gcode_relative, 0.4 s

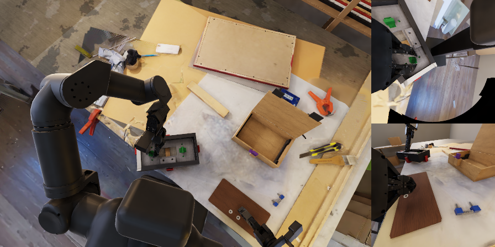R 141 -314 34, 41 57 -71, -41 -57 -71, 0. L 230 142 66, -51 3 -86, 5 100 1, 27. Camera 158 -38 957, 27 9 -96, 36 -93 1

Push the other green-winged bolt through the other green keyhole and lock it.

T2 G91 G1 X-0.3 Y-0.6 Z0.4 A-0.3 B0.1 C-16.2 S0.0
